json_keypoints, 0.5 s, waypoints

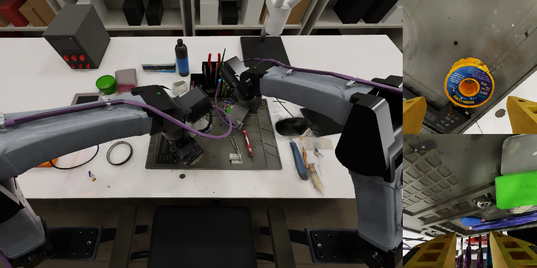R 458 -164 29, 43 -23 -87, 49 87 1, 29. L 266 56 55, 9 -10 -99, -76 -65 -1, 75. Camera 61 -3 542, 46 2 -89, 1 -100 -1
{"right": {"points": [407.4, -135.7, 133.6, 446.3, -185.0, 28.4, 470.7, -142.1, 28.8]}, "left": {"points": [255.0, 67.5, 174.2, 230.3, 24.9, 55.0, 302.3, 86.5, 55.7]}}

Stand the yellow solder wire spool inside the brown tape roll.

{"right": {"points": [412.1, -139.0, 107.7, 446.6, -191.8, 2.6, 471.6, -148.6, 0.9]}, "left": {"points": [255.5, 64.2, 146.2, 231.7, 19.6, 27.3, 304.4, 81.9, 27.9]}}
